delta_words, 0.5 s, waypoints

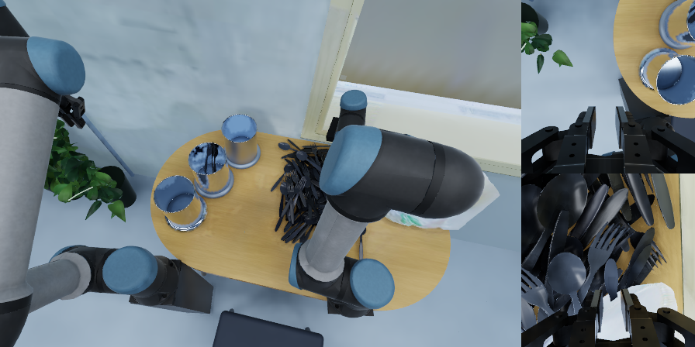R 350 900 560, 25 96 -8, 39 -2 92, 18. L -447 534 434, 0 100 -2, 97 0 -23, 20. Camera 975, 0 88 48, 100 -1 0

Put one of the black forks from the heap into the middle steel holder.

R right 7 down 29 near 3 tipaway 0 L tipaway 0
